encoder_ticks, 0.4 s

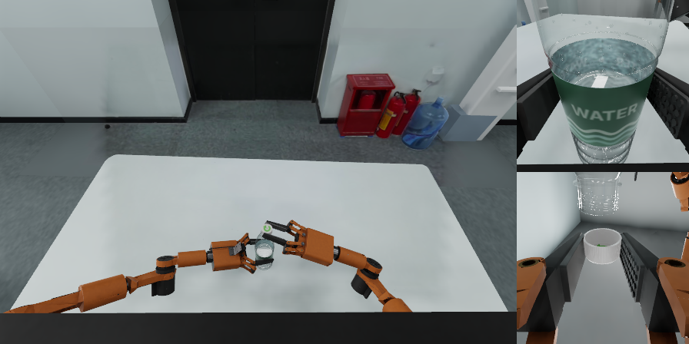R joints 111 -81 -114 -45 133 77 55, 397 -30 252, 21 94 27, -97 23 -2, 30. L joints -98 -77 154 -64 37 -26 -44, 406 -33 93, 22 -94 -28, -97 -23 1, 62. Torso joints 22. Base. Camera 56 0 889, 66 0 -75, 0 -100 0
3311,1124,756,1541,3565,2927,2669,30,930,1176,3803,1322,2473,1750,1542,62,22,0,0,2048

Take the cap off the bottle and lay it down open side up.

3289,1151,801,1515,3543,2961,2404,0,930,1176,3802,1322,2474,1750,1541,21,22,0,0,2048
